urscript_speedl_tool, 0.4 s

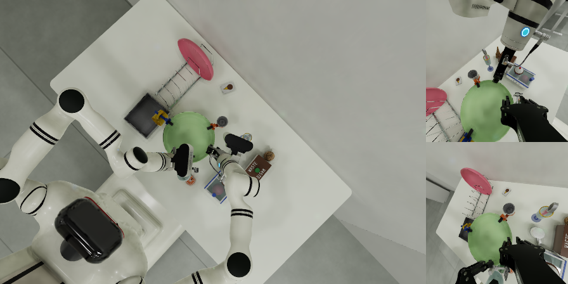R 21 1206 62, -23 91 35, 88 35 -32, 21. L -66 1177 13, 43 90 1, -8 4 -100, 36. Camera 1354, 1 100 7, 100 -1 0

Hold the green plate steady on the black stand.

speedl(in_tool([0.000, 0.000, 0.000, 0.00, 0.00, 0.00]), a=5) # right
rq_move(177) # right
speedl(in_tool([-0.002, 0.024, 0.016, -0.05, -0.11, 0.05]), a=5) # left
rq_move(120) # left
